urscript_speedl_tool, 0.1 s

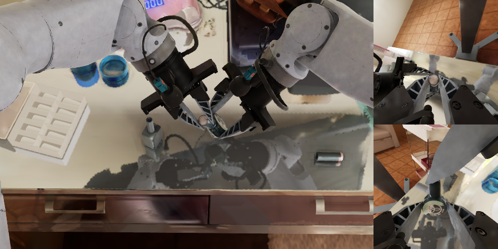R 35 806 442, -66 70 -28, -47 -8 88, 44. L 13 762 428, 53 78 -33, -84 44 -31, 18. Camera 870, -2 88 48, 100 2 0

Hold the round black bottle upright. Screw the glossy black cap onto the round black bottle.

speedl(in_tool([0.003, 0.005, -0.007, -0.02, 0.01, -0.01]), a=5) # right
rq_move(255) # right
speedl(in_tool([-0.003, -0.002, -0.011, -0.01, -0.02, 0.02]), a=5) # left
rq_move(255) # left
